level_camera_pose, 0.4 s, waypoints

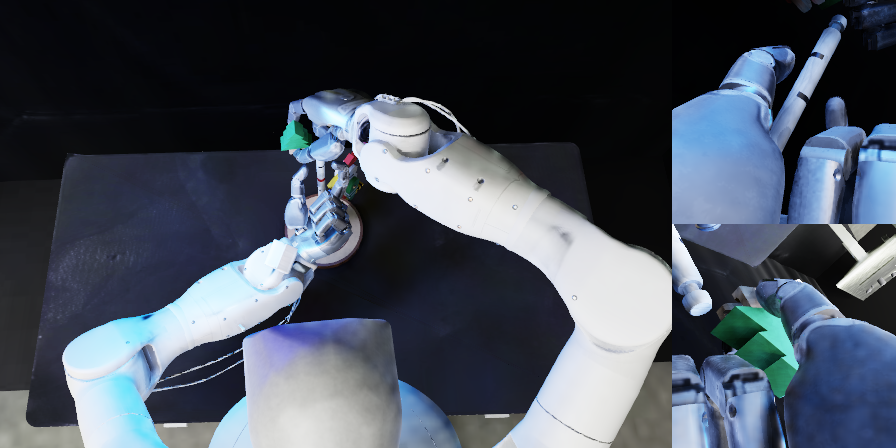R -69 837 461, -50 87 -5, 9 0 -100, 21, tips -45 -80 199, -44 -110 200, -26 -75 100, -5 -78 94, 13 -85 83. L -33 903 448, -5 -87 50, 99 1 12, 40, tips -46 72 198, -45 120 198, -25 76 99, -4 79 94, 15 84 84. Camera 1231, -1 93 36, 100 1 0
R483709365450587495509500400021t500500500i500500500m500500500r500500500l500500500 L492726362495413550599501512040t500500500i500500500m500500500r500500500l500500500

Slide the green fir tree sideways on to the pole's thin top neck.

R484710364450587496508500400000 L492725362494413550599500513043i500499500
